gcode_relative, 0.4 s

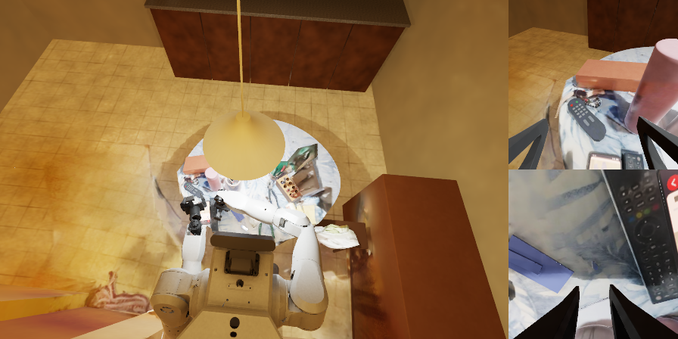R 444 164 65, -4 0 -100, 24 97 -1, 30. L 455 336 211, 88 33 -34, 35 -94 1, 89. Camera 59 -26 1480, 43 2 -90, 8 -100 2

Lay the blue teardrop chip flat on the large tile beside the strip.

T1 G91 G1 X1.8 Y0.5 Z-12.1 A0.3 B0.1 C-0.5 S29.9
T2 G91 G1 X0.0 Y1.7 Z0.2 A0.0 B0.1 C0.2 S89.3
